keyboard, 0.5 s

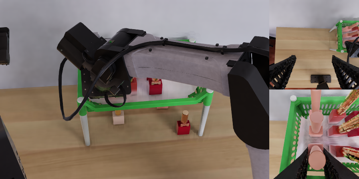R -66 591 590, -8 80 60, 99 1 11, 32. L -289 442 511, -2 88 47, 100 -2 9, 94. Camera 742, 0 71 70, 100 0 0

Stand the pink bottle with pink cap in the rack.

R> f1 z14
